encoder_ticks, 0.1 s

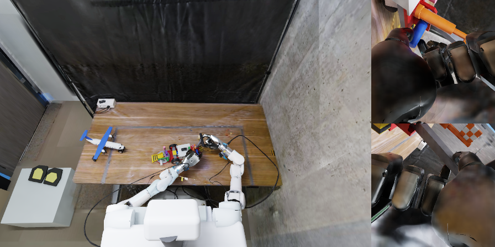R joints -41 -19 7 -51 14 44 57, 539 -166 160, -12 99 -9, -99 -12 3, 11, tips -24 -151 235, -24 -170 237, -7 -144 142, 13 -146 138, 32 -150 128. L joints 48 23 55 -93 109 10 18, 490 -148 77, 74 -30 -60, 35 -59 73, 12, tips -28 159 227, -32 181 230, -12 152 144, 5 158 133, 24 162 123. Camera -106 -29 1373, 55 -2 -83, -2 -100 2
1581,1837,2125,1471,2212,2548,2694,11,-24,-151,235,-24,-170,237,-7,-144,142,13,-146,138,32,-150,128,2595,2307,2670,994,3293,2163,2250,12,-28,159,227,-32,181,230,-12,152,144,5,158,133,24,162,123

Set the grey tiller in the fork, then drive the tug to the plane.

1580,1836,2122,1473,2208,2544,2696,0,-24,-150,235,-24,-170,236,-7,-144,142,13,-146,138,32,-150,128,2587,2302,2667,999,3291,2163,2253,0,-28,158,228,-32,181,230,-12,152,144,5,158,133,24,162,123
